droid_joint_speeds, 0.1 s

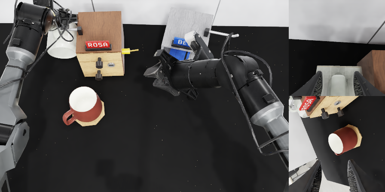R joints 23 92 -85 35 55 42, 347 -44 250, 31 66 -68, -38 -57 -73, 30. L joints -12 125 -127 12 59 -17, 575 228 176, 61 5 -79, 6 -100 -1, 38. Camera 22 -14 884, 40 -1 -92, -2 -100 0

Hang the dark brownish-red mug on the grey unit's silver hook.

[0.25, 0.15, -0.12, -0.38, -0.08, -0.01, 0.70, -0.03, -0.22, 0.15, 0.01, 0.06, -0.01, 0.62]
